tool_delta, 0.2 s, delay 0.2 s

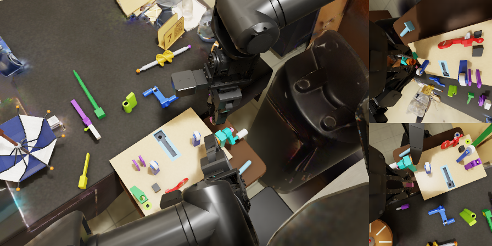R 80 743 361, -9 99 -5, -27 2 96, 14. L 77 717 279, 2 66 75, -44 -67 60, 23. Camera 787, 0 91 42, 100 0 0

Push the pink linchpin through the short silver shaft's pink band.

R495499474528550520486 L500500500500500500477
